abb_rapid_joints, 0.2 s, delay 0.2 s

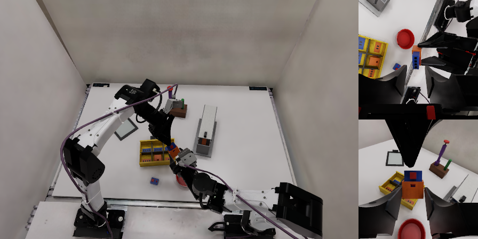R joints 71 73 25 50 37 -9, 217 -1 217, 83 56 3, 55 -82 15, 41. L joints -29 109 111 -79 44 17, 262 32 246, -19 -69 -70, -73 -38 57, 38. Camera -127 -36 968, 56 3 -83, 4 -100 -1
T_ROB_R: MoveAbsJ [71.2,73.3,25.0,50.3,37.3,-9.0], vmax, fine, tool0;
T_ROB_R: g_MoveTo 40.8;
T_ROB_L: MoveAbsJ [-28.8,108.7,111.0,-78.8,44.4,17.4], vmax, fine, tool0;
T_ROB_L: g_MoveTo 38.1;

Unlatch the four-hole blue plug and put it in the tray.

T_ROB_R: g_MoveTo 0.0;
T_ROB_L: MoveAbsJ [-31.1,106.7,105.6,-72.8,44.7,14.1], vmax, fine, tool0;
T_ROB_L: g_MoveTo 36.8;
